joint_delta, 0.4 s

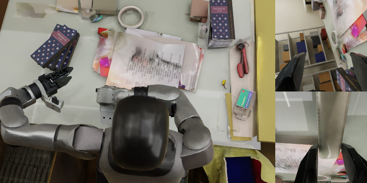R joints -75 11 82 22 -48 7 83, 214 118 56, 34 -1 -94, -1 100 -1, 30. L joints -5 93 -35 25 53 -47 61, 237 254 155, 66 -71 -26, -10 26 -96, 62. Camera -145 -7 1166, 32 4 -95, 11 -99 0

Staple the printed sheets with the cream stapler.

R501503500504501497496470 L499500500500500500500501
